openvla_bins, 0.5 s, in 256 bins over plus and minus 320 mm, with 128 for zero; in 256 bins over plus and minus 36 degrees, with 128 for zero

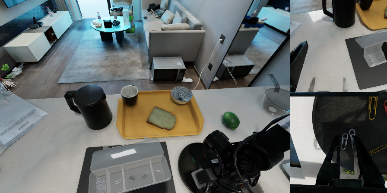R 249 302 449, 2 71 70, -14 -69 71, 16. L -286 212 196, 7 -53 85, 99 12 0, 101. Camera 573, 0 -68 -74

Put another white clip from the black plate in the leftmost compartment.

127 128 128 128 127 127 35 128 128 128 128 128 128 255
